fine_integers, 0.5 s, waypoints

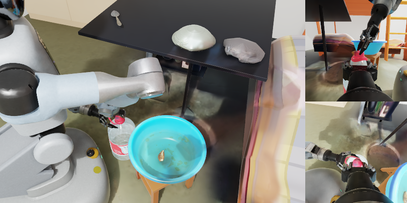R 335 92 348, 26 36 -90, 81 -58 0, 47. L 337 93 296, 65 -75 -15, -75 -66 0, 80. Camera 95 -718 1339, 33 60 -72, 88 -48 1
33512,9212,34764,-25528,-13129,-5965,4681,33732,9295,29554,18622,-8515,15973,7972

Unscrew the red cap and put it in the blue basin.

33634,8928,34940,-15504,-22628,-3575,208,33644,9188,29564,18589,-8552,15955,7517
